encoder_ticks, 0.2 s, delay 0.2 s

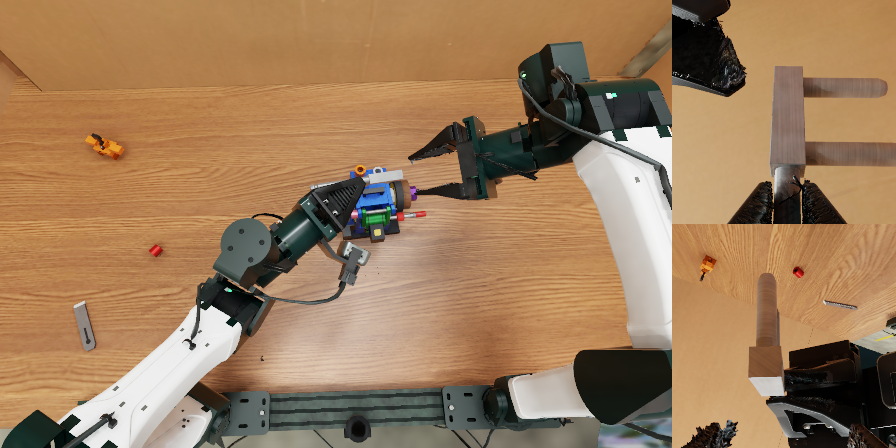R joints 4 96 100 -81 -56 83, 317 -89 317, 7 82 -57, -94 -14 -31, 41. L joints -31 73 32 44 20 110, 313 1 294, 64 -77 5, 31 19 -93, 10. Camera 62 39 785, 37 -2 -93, -3 -100 1
2099,3144,3181,1131,1416,2993,41,1697,2877,2413,2548,2275,3296,10

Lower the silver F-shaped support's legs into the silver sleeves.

2099,3144,3181,1131,1416,2993,42,1688,2875,2398,2560,2277,3293,0
